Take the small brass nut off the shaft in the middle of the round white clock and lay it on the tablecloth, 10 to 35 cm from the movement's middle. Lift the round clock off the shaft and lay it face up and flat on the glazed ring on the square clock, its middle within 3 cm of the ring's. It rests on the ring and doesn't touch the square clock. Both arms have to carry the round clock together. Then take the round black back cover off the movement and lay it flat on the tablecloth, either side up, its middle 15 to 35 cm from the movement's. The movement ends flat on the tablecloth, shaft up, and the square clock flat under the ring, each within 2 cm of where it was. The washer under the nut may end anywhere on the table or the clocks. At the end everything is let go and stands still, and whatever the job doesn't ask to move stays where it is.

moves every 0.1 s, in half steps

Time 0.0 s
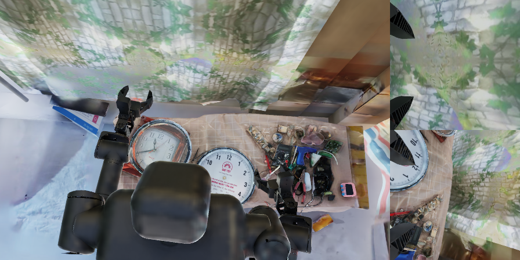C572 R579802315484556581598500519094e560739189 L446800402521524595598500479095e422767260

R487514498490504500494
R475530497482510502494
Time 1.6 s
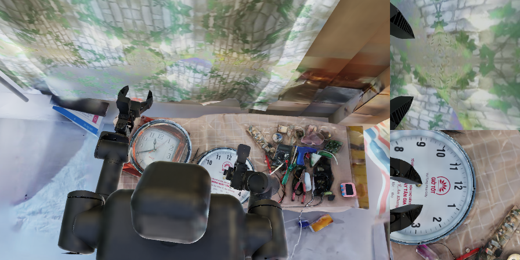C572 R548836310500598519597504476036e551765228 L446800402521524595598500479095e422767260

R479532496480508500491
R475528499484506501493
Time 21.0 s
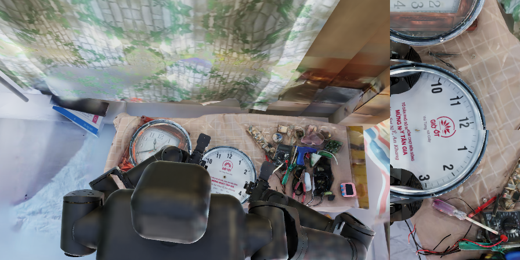C572 R571839294508598519591501459016e616726239 L508839321508598518591500460015e431764279

R485438507 L485436507e469490519
R461456520 L462454524
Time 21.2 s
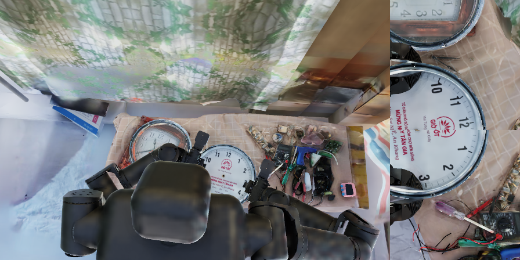C572 R568833295508598519591500459016e616724240 L506834322508598518591499460015e427763281

R444478528 L445478530
R444492528 L444490528
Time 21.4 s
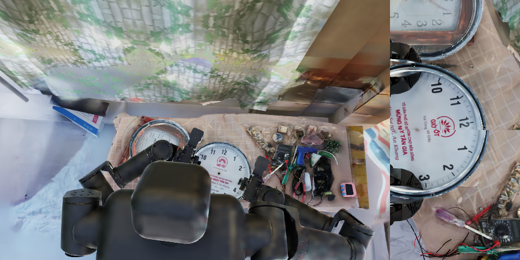C572 R563832298508598519591500459016e614729240 L500832325509598518591499459015e423762282

R445496530e463560499 L445494530
R439500531 L437498531e446480517
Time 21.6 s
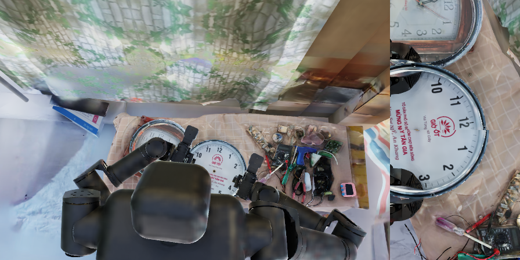C572 R557831300508598519591500459016e610734240 L494832327509598518591499459015e418760283

R437500531 L437498531e446478517
R439500533 L437496533
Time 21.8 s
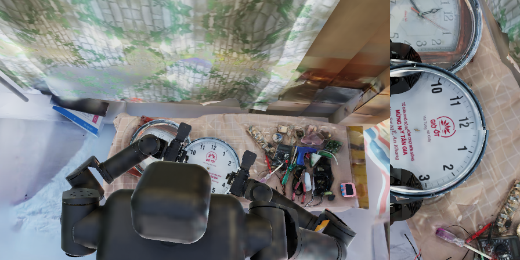C572 R550831303508598519591500459016e606741241 L488832330509598518591499459015e413758285

R437500531 L435498532
R439500531 L437498531
